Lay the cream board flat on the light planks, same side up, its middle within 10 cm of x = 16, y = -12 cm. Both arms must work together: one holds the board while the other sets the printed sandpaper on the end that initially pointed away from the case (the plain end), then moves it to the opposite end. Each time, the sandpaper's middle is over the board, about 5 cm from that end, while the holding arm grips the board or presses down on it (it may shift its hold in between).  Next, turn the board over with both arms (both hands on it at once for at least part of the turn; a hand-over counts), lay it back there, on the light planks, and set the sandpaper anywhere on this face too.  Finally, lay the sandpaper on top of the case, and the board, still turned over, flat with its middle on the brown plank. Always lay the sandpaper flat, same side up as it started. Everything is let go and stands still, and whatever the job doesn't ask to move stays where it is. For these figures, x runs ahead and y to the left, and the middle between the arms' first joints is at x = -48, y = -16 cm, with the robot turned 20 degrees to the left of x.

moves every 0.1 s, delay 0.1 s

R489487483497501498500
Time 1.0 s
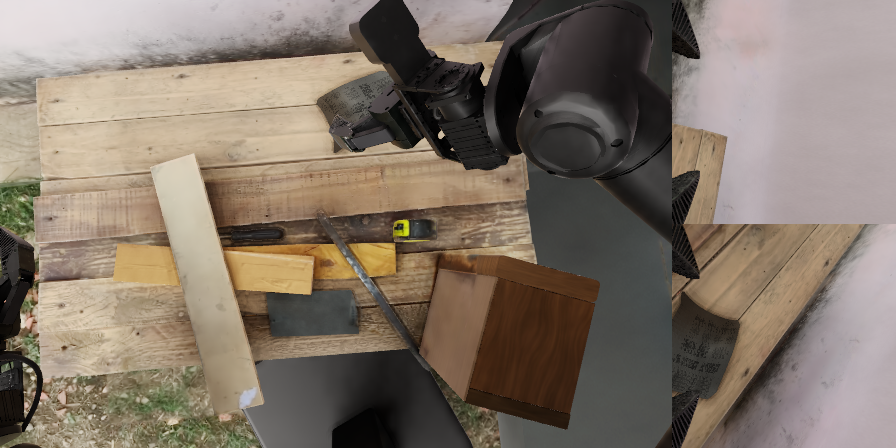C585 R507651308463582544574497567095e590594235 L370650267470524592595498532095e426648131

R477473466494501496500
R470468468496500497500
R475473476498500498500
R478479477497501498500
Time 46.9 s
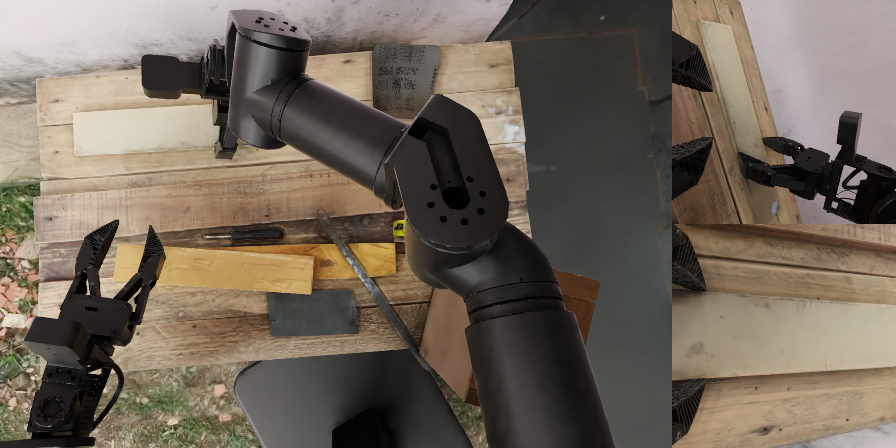C585 R445692309458591498497501600078e524598254 L425660266511542590597516481044e413644126

R498499500501500500460
R499500499501500500460
R500487499
R502475501
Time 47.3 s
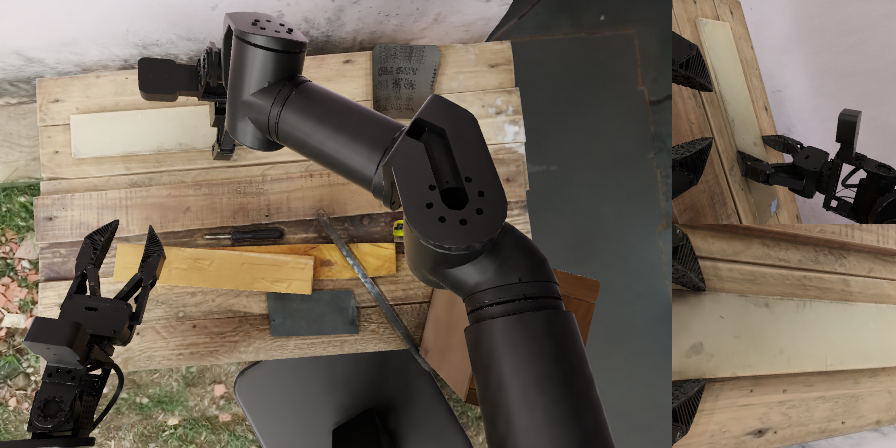C585 R444692309458591498496500600078e523598254 L425660266511542590597516481044e413644126

R499477504
R498487504
R500497501
R500498501
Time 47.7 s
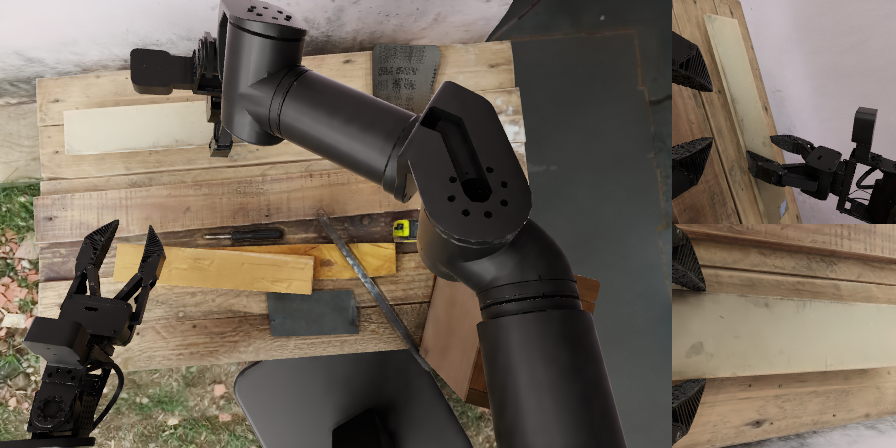C585 R444687309458591498496500600078e526595255 L425660266511542590597516481044e413644126

R500498502
R500498502
R499498501
R500498501
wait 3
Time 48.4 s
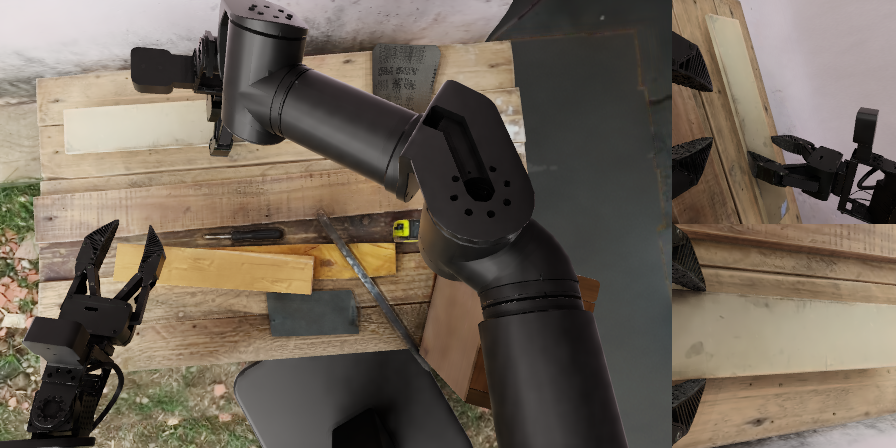C585 R445686309458591498496500600078e527595256 L425660266511542590597516481044e413644126

hold
R501486496498502508490
R502472491497503517490
R509467492497504520490
R512469490496505519490
R510469488496505519490 L506487504502497492500
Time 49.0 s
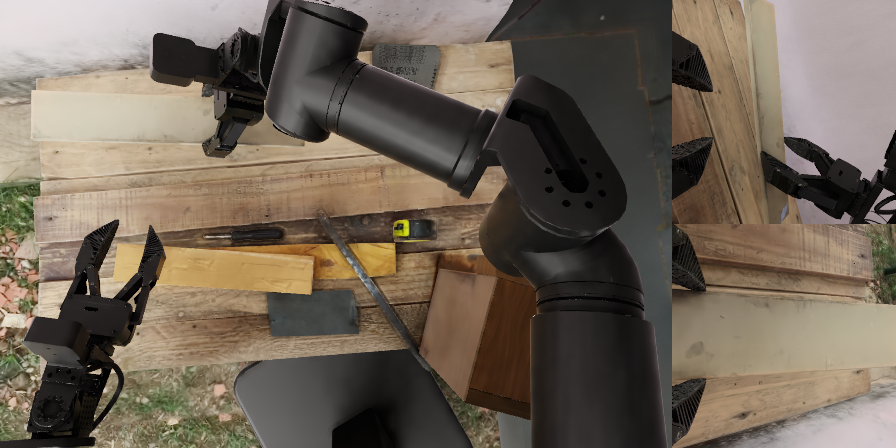C585 R444674306439579498500503600078e544595256 L425660266511542590597516481044e414645127

R509468488496504519490 L512474509504495484500
R510470488496504519490 L514466511505494481500
R509470489496505519490 L511468511504493482500
R510471488496505519490 L512467511504493482500e525505517
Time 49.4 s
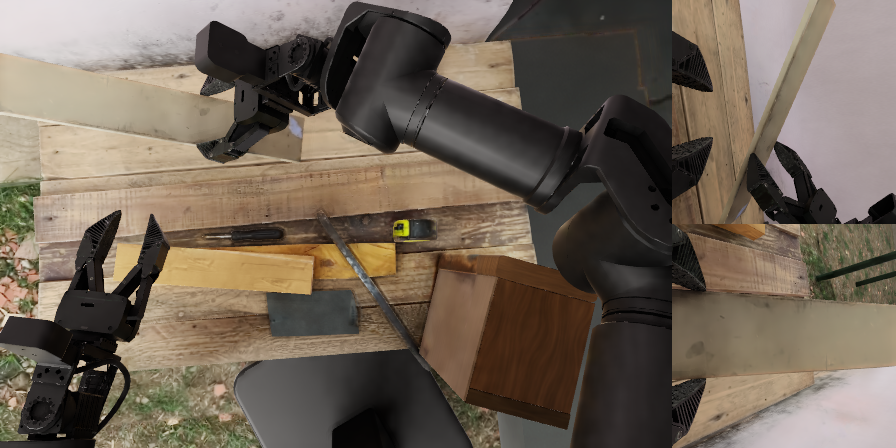C585 R446660302419558499505508600078e562597251 L430650269513536592599497487044e423647131

R509470488496504519490 L513467511505493481500e523503517
R510471487496504519490 L510466512505493482500
R509471487496504519490 L512467512505494481500
R508476488497504516490 L513466511505494481500
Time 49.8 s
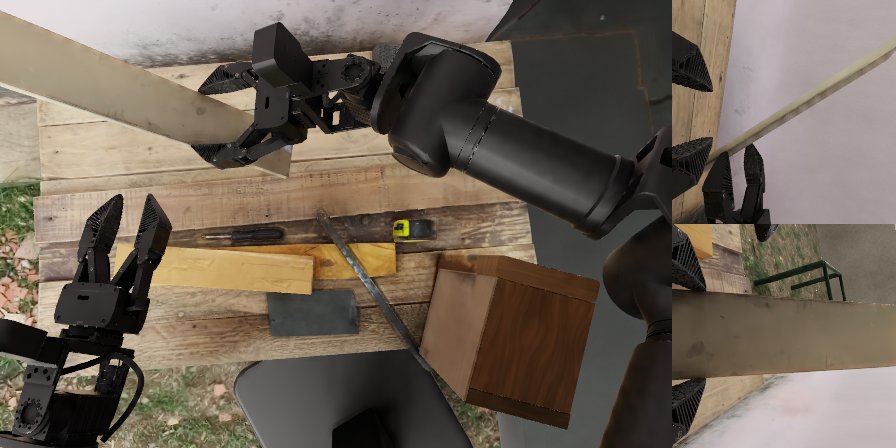C585 R448645297406533503508515599078e574599245 L436637274513527595595471495044e433649138

R507479490497504514490 L510467511504493482500
R504489493498502508490 L506477509503495488500
R503500496 L506487506502498493500
R501501498 L504493503501499495500e492500500
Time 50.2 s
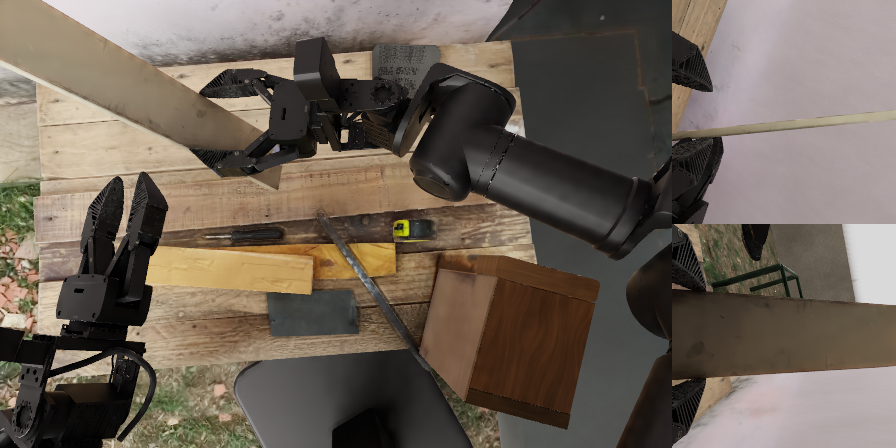C585 R450638294402518506509519598078e580600241 L440626278511520597587451500044e436648142

L504493503501499496500e490499499
L503494502501499497500
L504494502501499497500
L503493502501499496500e491499500
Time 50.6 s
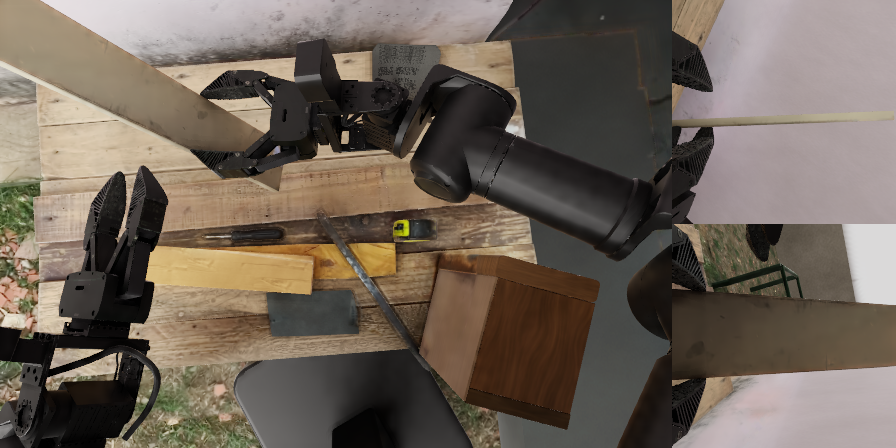C585 R450638294402518506509519598078e580600241 L441623279510518598584446501044e433648142

L503496502e483499498
hold
hold
hold
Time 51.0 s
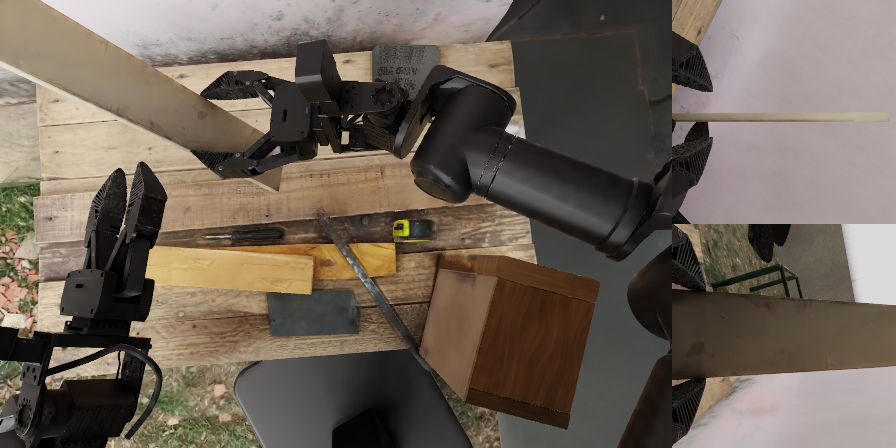C585 R450638294402518506509519598078e580600241 L442622279510517598582443501044e430648142

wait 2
L502502511
L503503520
L504502522
L503500514e480495509
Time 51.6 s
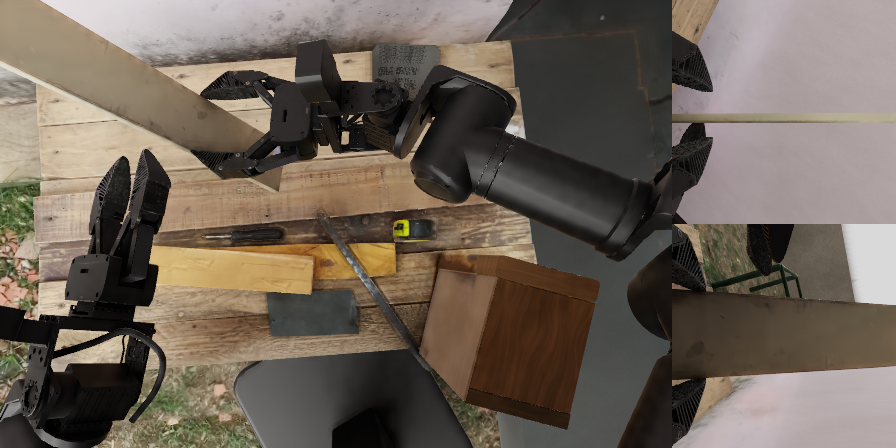C585 R450638294402518506509519598078e580600241 L443623284510518598583444502044e430647145

L502501511e475494507
L501503511499500502500
L503502511
L502500509e484494507
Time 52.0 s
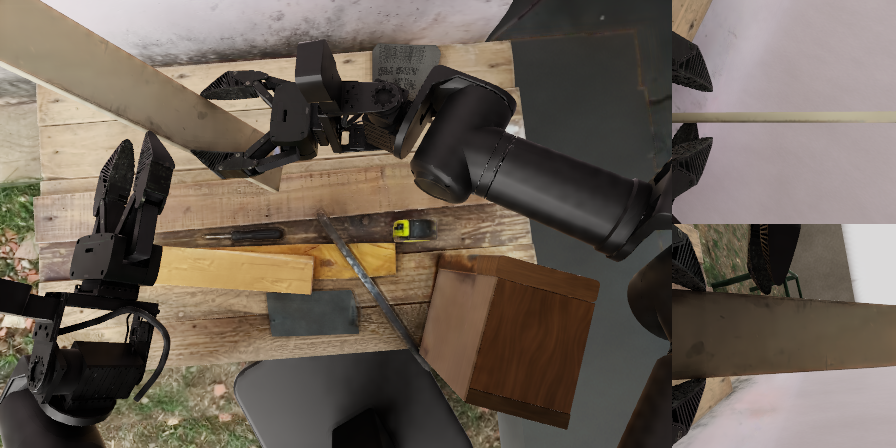C585 R450638294402518506509519598078e580600241 L443624288510518598583444502044e424646149

L502501508e479493505
L500502508
L502501508
L501501507e486494506
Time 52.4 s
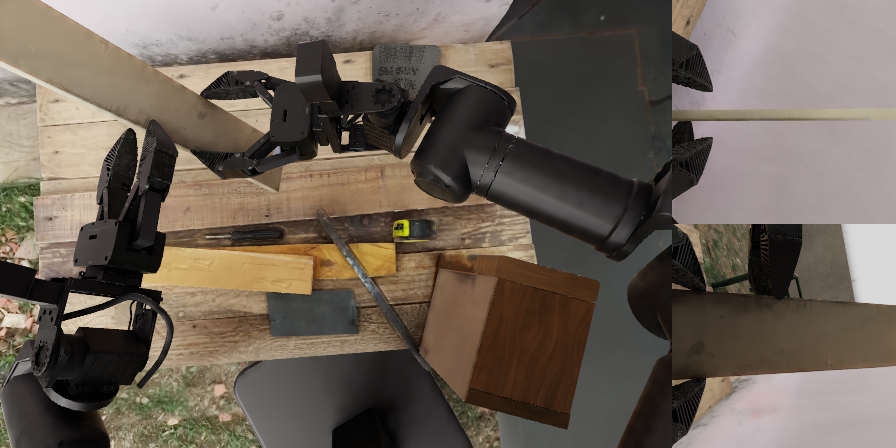C585 R450638294402518506509519598078e580600241 L444624292510518598583444502044e419644152

L501500504500499499460e486494504
L500501502500500501460
L502500501500500500464
L500500500500500500483
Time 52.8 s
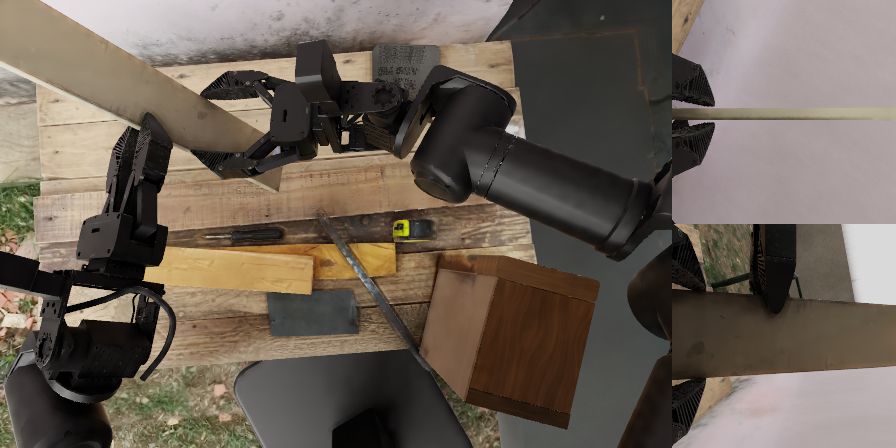C585 R450638294402518506509519598078e580600241 L445624293509518598582444502014e416642153

L500500500500500500490
L500500500500500500490
L500500500500500500490
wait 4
R500500500500500500517
R500500500500500500517
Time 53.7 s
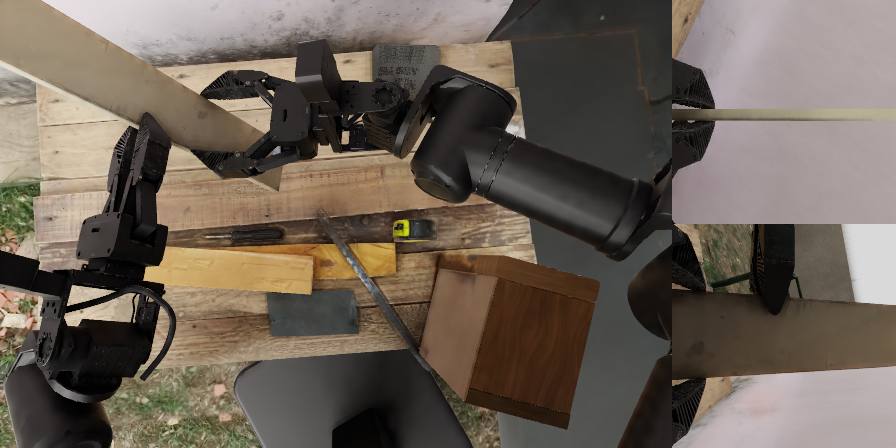C585 R450638294402518506509519598078e580600241 L445624293509518598582443502011e416642153

R500500500500500500515
R500502500500500500509
hold
R500502500
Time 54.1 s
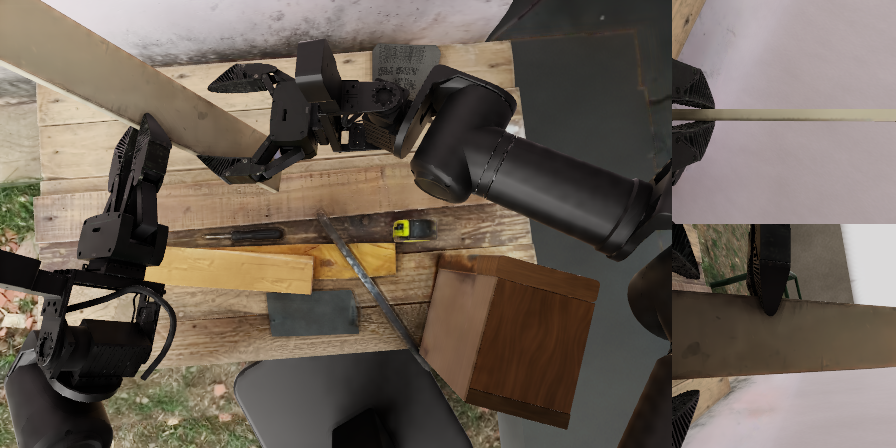C585 R450638294402517506509518598094e580600241 L445625293509518598583444503010e416642153

R500502500
hold
R515499499
R529496499
R539496501 L500499501499502504490
R539496501501500498500 L499499502499504507490e474487507
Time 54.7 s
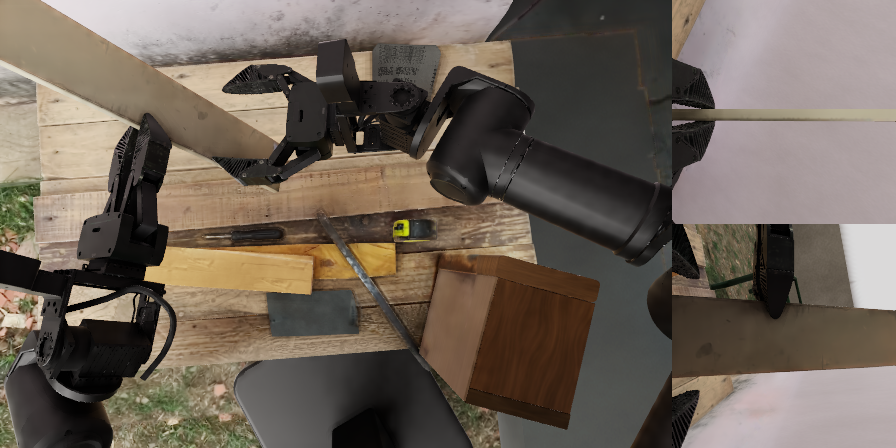C585 R455637293402517505509519598095e583598240 L445625293509518598583444503010e416642153

R538501502504498496500 L498497504498506513490e465481512
R536504504507497495500 L497499505497507518490
R535511507510497493500 L499496506497508519490
R535516508513496492500 L498496507497508519490
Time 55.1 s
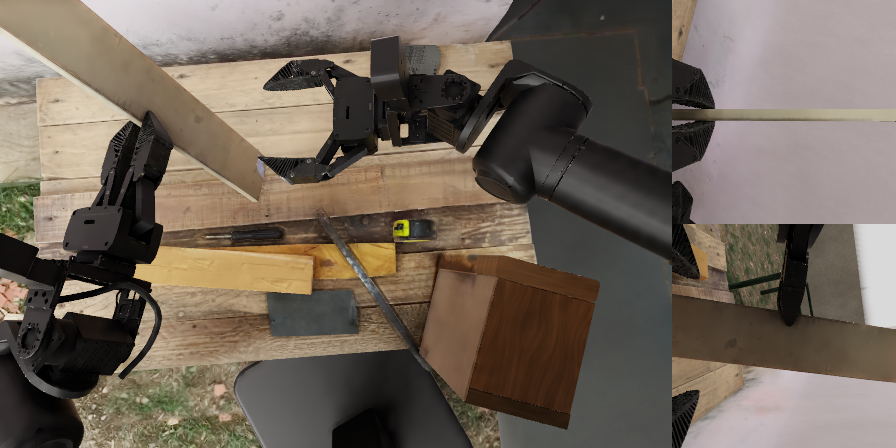C585 R471637293402522503505511599095e591591236 L445625294515524596592461496010e404635158

R535517508514496491500 L498496507497509518490
R535518508514496490500 L497496507498509518490
R535518508514495491500 L496497507498508519490
R535517509513495491500 L496499507497508519490
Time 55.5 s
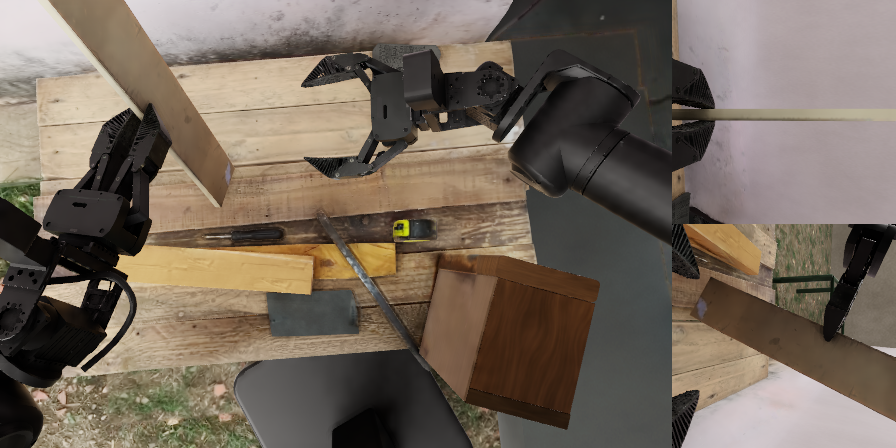C585 R484644295406534501498491600095e594587234 L445624296520532593598485484010e397626165

R535518508513495490500 L497500508497508519490
R535517509514495491500 L495500509497508519490
R535517509514495491500 L497503509497508519490
R535518508514496491500 L497505510497508519490
